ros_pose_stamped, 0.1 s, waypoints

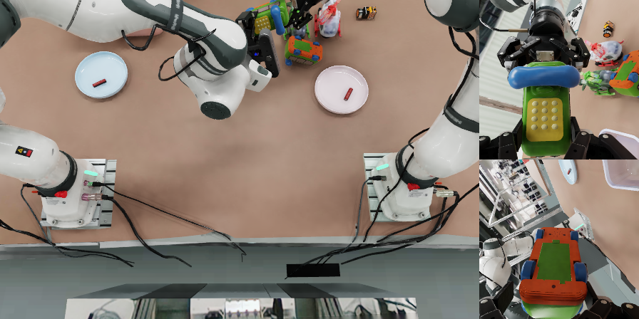R 398 -123 289, -54 84 -7, -37 -31 -87, 89. L 382 -71 270, 90 -32 -29, -39 -30 -87, 61. Camera -242 -14 1030, 28 0 -96, -2 -100 -1
right_pose: {position: {x: 0.3985, y: -0.1228, z: 0.2895}, orientation: {x: -0.731, y: -0.024, z: 0.347, w: 0.587}}
right_gripper: {position: 0.0886}
left_pose: {position: {x: 0.3818, y: -0.0711, z: 0.2698}, orientation: {x: -0.592, y: 0.543, z: -0.547, w: 0.233}}
left_gripper: {position: 0.0610}

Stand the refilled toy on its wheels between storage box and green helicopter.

right_pose: {position: {x: 0.4325, y: -0.1793, z: 0.2889}, orientation: {x: -0.730, y: -0.027, z: 0.351, w: 0.585}}
right_gripper: {position: 0.0890}
left_pose: {position: {x: 0.3808, y: -0.0674, z: 0.2719}, orientation: {x: -0.593, y: 0.543, z: -0.546, w: 0.235}}
left_gripper: {position: 0.0204}
